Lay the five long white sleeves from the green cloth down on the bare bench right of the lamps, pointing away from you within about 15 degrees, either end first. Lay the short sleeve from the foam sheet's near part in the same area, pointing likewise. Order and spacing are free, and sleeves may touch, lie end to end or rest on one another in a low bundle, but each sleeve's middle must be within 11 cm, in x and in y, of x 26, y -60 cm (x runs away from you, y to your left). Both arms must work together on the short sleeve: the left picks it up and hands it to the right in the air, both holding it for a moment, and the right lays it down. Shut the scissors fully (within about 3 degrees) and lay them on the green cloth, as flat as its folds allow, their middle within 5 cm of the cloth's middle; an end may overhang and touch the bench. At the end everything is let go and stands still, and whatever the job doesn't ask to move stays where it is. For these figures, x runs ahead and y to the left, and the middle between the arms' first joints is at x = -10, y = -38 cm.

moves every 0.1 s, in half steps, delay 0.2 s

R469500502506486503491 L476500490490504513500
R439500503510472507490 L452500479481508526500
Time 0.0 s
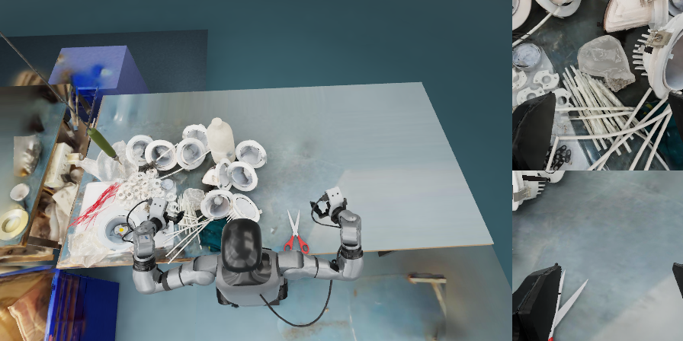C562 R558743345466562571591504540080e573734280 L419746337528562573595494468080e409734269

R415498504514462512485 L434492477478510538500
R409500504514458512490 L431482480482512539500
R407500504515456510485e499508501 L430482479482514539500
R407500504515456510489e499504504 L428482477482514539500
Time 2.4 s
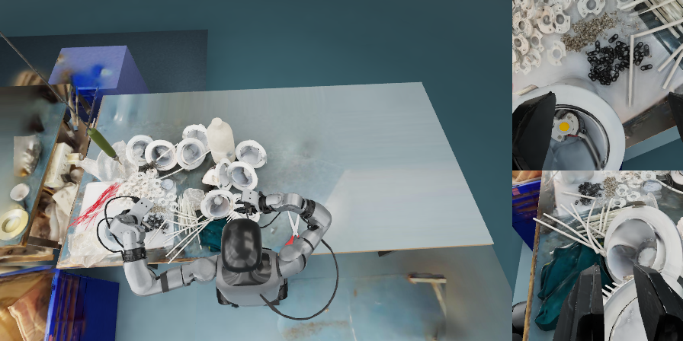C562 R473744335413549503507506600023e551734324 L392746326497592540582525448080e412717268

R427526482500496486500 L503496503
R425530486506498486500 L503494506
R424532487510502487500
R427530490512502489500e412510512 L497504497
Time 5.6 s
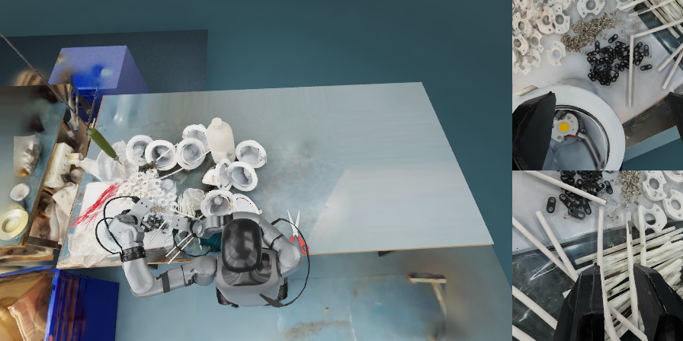C562 R419774331434567534521473594023e492737319 L392746326497592540582525448080e414712267

hold
hold
R487516496
R472532491
R474542502
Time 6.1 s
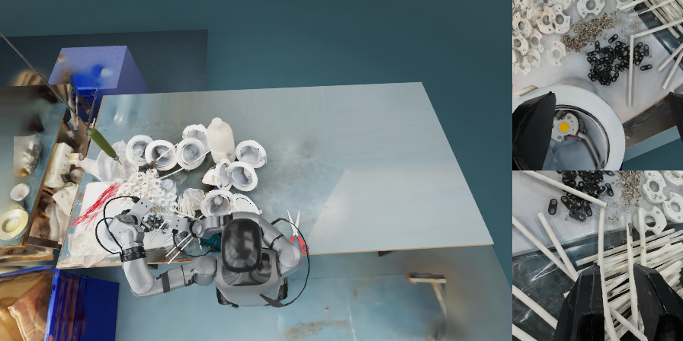C562 R418775330434567534521473594023e491737318 L392746326497592540582525448080e414712267

R484542518
R495534524
R498528518
R500516508
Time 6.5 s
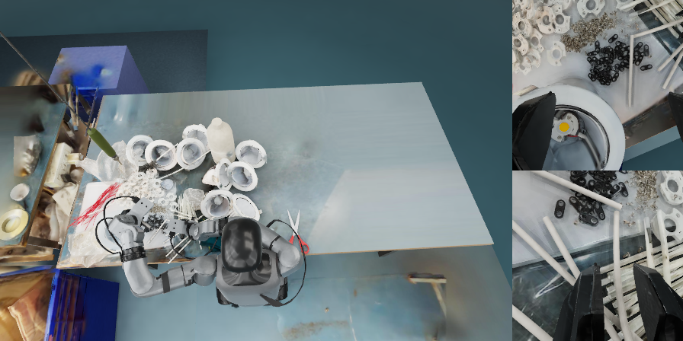C562 R414781330434567534521473594023e488738314 L392746326497592540582525448080e414712267

R500512506
R500508503501500499478
R500506503501500499478
R501504501501500499490
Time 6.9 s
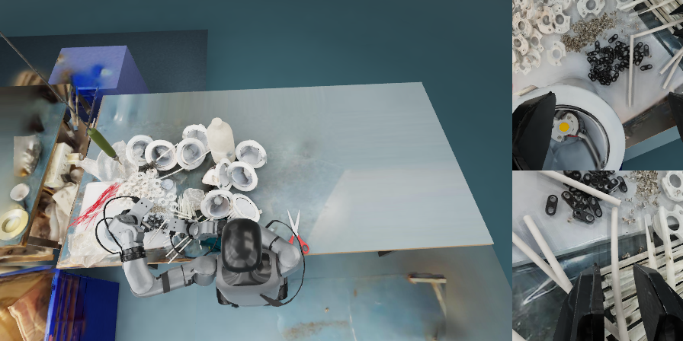C562 R414783331434567534521473594010e488739313 L392746326497592540582525448080e414712267

R501504501
R506500497
R511498492
R513488485
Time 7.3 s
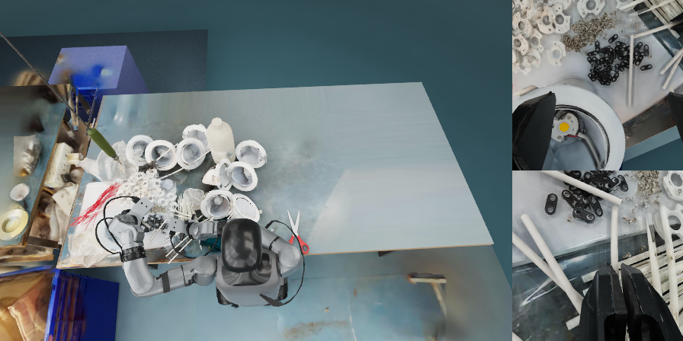C562 R414783331434566535521472594005e488739313 L392746326497592540582525448080e414712267

R513482488
R506446489
R500416492
R499434496
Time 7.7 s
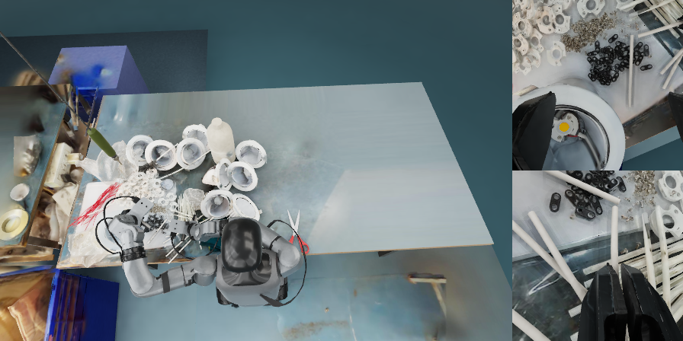C562 R415779330434566535520470593005e489738315 L392746326497592540582525448080e414712267

R502474493493500498496
R504498499494502500496
hold
hold
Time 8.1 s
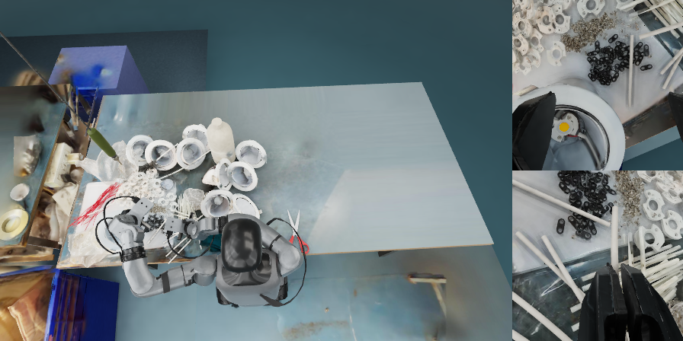C562 R415770329434567535520471594005e489733316 L392746326497592540582525448080e414712267

R503502503
hold
hold
hold
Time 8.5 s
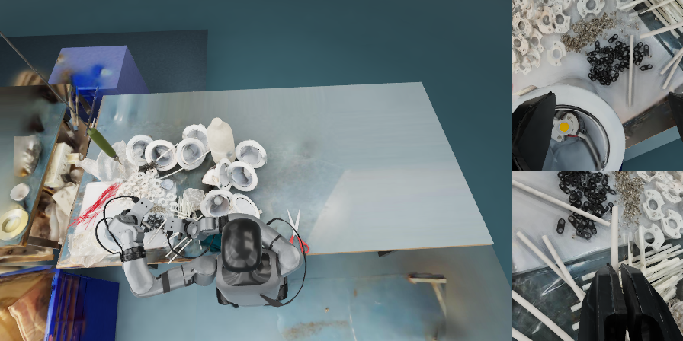C562 R415770329434567535520471594005e489733316 L392746326497592540582525448080e414712267

hold
R528468515496498499496
R555438528493496496496
R574414537490494496496
R573412521490490496496
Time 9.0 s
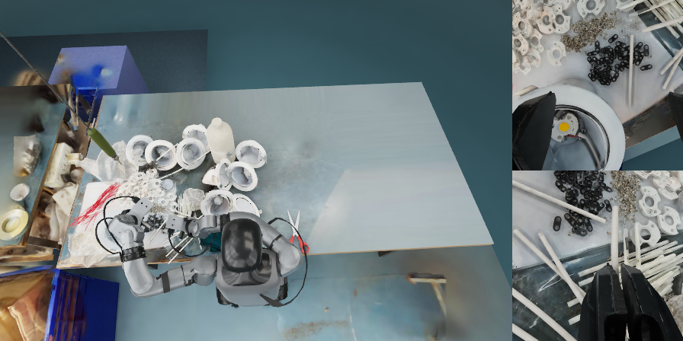C562 R420766334435568535522473594004e493731320 L392746326497592540582525448080e414712267

R579416524492492500496
R583424529491496503496
R579442530494500508496
R572460528497502511496
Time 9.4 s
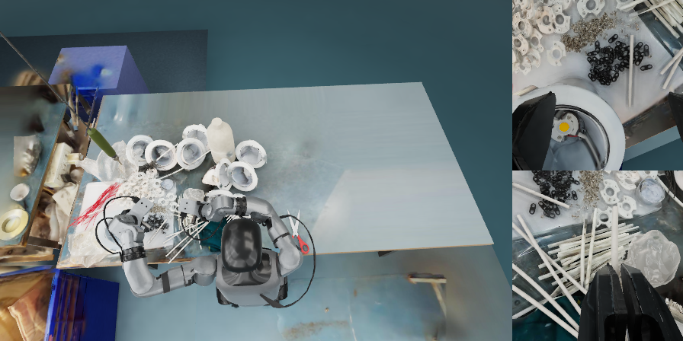C562 R435751341435570530520478596004e504726328 L392746326497592540582525448080e414712267

R562470521498500513496
R560474525500504517496
R560480528501508518496
R563482531502510523496
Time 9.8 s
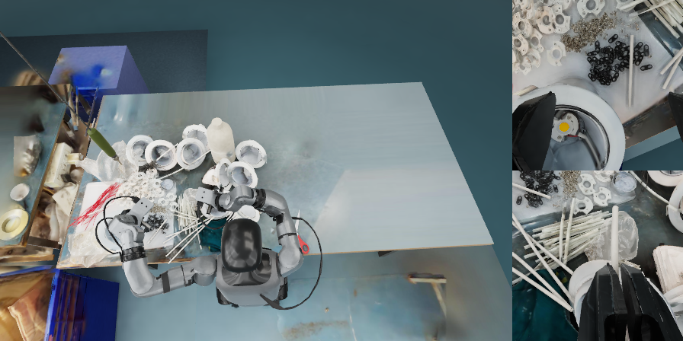C562 R448747347432566531525481595004e518727333 L392746326497592540582525448080e414712267

R563484534505512523496
R560486534507512527496
R561488538508514526496
R561488541508516528496
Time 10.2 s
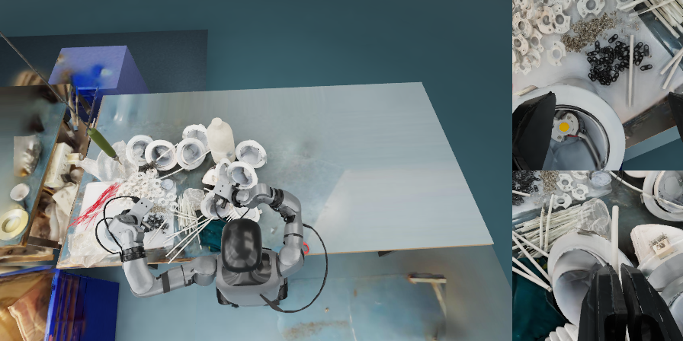C562 R461747353427558536535486593004e531734332 L392746326497592540582525448080e414712267

R561488541509516530496
R561488544509516530496
R563484545512518527496
R563486545511518526496
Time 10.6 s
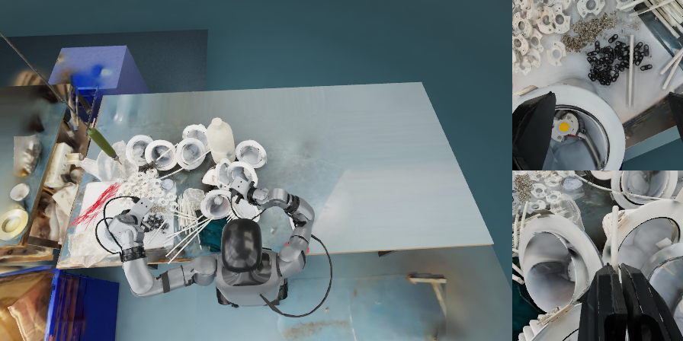C562 R473749360424547545547491588004e544742326 L392746326497592540582525448080e414712267

R563488545511518526496
R566492545509520524496
R567492547508522523496
R567494547505524520496
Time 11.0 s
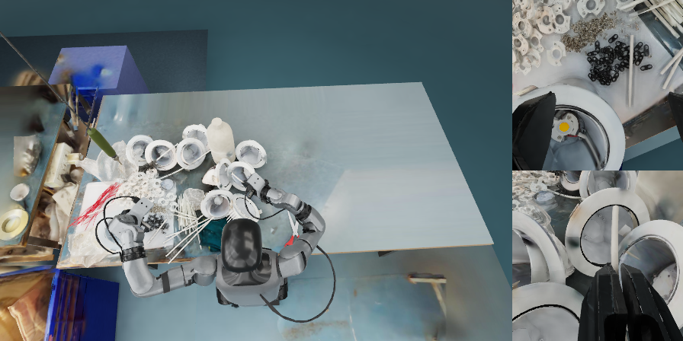C562 R485751368425536555558496581004e553748318 L392746326497592540582525448080e414712267

R568498548504526516496
R570504547503528514496
R571510545500528511496
R573512547498530510496
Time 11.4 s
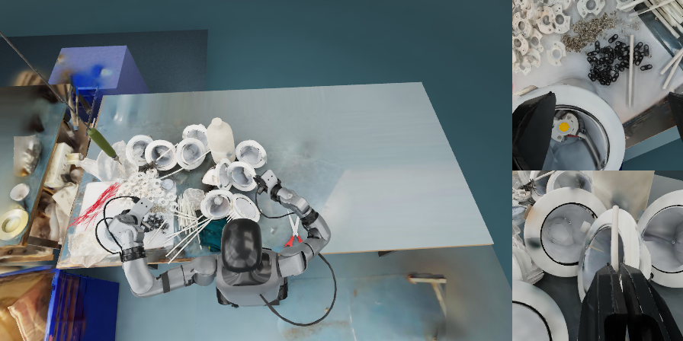C562 R497754375431529566570503572004e557752312 L392746326497592540582525448080e414712267

R573514547497532506496
R573518544494534503496
R573522544491536503496
R571528542487538501496
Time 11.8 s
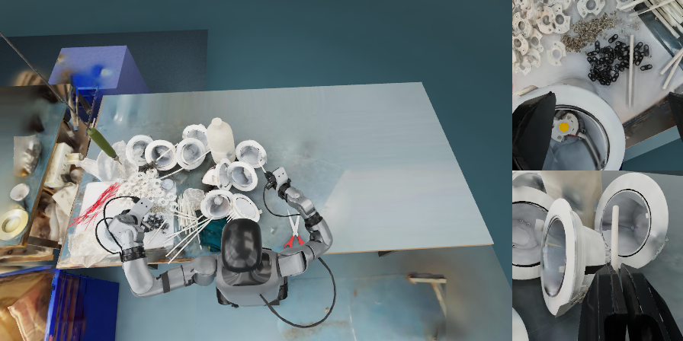C562 R509758382443530577582508557004e559753309 L392746326497592540582525448080e414712267

R570532541486538500496
R569534537483538497496
R564530538483538497496
R564532538483538497497
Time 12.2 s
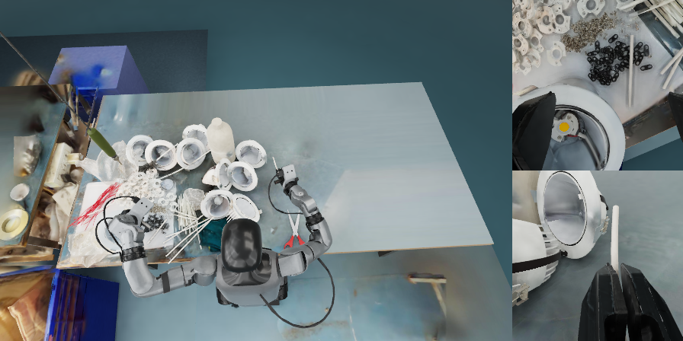C562 R523765388463538585593510536004e558754309 L392746326497592540582525448080e414712267

R566534537480538497497
R566534537482538495497
R566534537482538495497
R562536535485536495497
